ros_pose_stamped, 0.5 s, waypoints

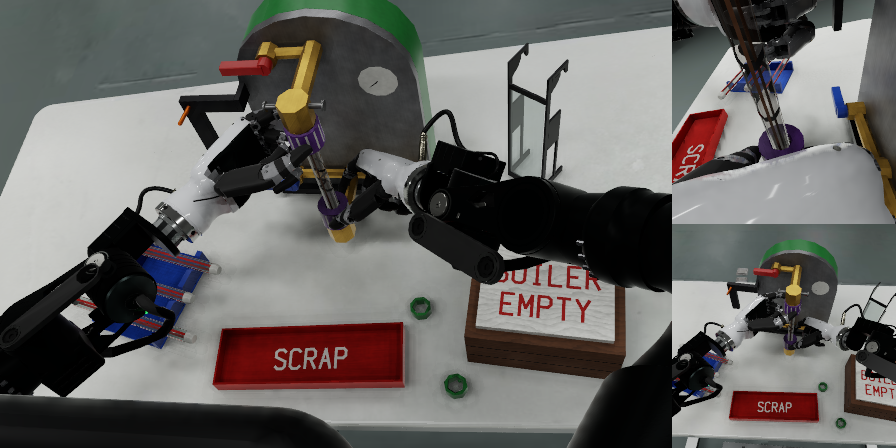R 442 -10 78, -11 91 -41, 98 4 -18, 36, tips -42 122 189, -44 176 205, -49 122 151, -69 128 142, -89 134 133. L 441 -9 222, 15 -90 40, 99 13 -6, 36, tips 37 93 198, 40 163 210, 44 111 154, 66 116 149, 87 119 142. Camera 6 -209 714, 53 25 -81, 13 -97 -22
right_pose: {position: {x: 0.4423, y: -0.0100, z: 0.0784}, orientation: {x: -0.615, y: -0.570, z: -0.318, w: 0.443}}
right_gripper: {position: 0.0362}
right_thumb: {thumb_x: -0.0421, thumb_y: 0.1215, thumb_z: 0.1890}
right_index: {index_x: -0.0442, index_y: 0.1762, index_z: 0.2051}
right_middle: {middle_x: -0.0492, middle_y: 0.1219, middle_z: 0.1515}
right_ring: {ring_x: -0.0689, ring_y: 0.1279, ring_z: 0.1416}
right_little: {little_x: -0.0886, little_y: 0.1344, little_z: 0.1325}
left_pose: {position: {x: 0.4415, y: -0.0089, z: 0.2220}, orientation: {x: 0.339, y: 0.428, z: -0.564, w: 0.620}}
left_gripper: {position: 0.0355}
left_thumb: {thumb_x: 0.0373, thumb_y: 0.0928, thumb_z: 0.1982}
left_index: {index_x: 0.0404, index_y: 0.1630, index_z: 0.2103}
left_middle: {middle_x: 0.0436, middle_y: 0.1112, middle_z: 0.1545}
left_ring: {ring_x: 0.0655, ring_y: 0.1155, ring_z: 0.1485}
left_little: {little_x: 0.0869, little_y: 0.1186, little_z: 0.1421}

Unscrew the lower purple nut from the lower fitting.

right_pose: {position: {x: 0.4424, y: -0.0098, z: 0.0787}, orientation: {x: -0.535, y: -0.647, z: -0.252, w: 0.481}}
right_gripper: {position: 0.0584}
right_thumb: {thumb_x: -0.0422, thumb_y: 0.1205, thumb_z: 0.1893}
right_index: {index_x: -0.0438, index_y: 0.1780, index_z: 0.2050}
left_pose: {position: {x: 0.4426, y: -0.0090, z: 0.2224}, orientation: {x: 0.398, y: 0.372, z: -0.649, w: 0.531}}
left_gripper: {position: 0.0209}
left_thumb: {thumb_x: 0.0373, thumb_y: 0.0927, thumb_z: 0.1982}
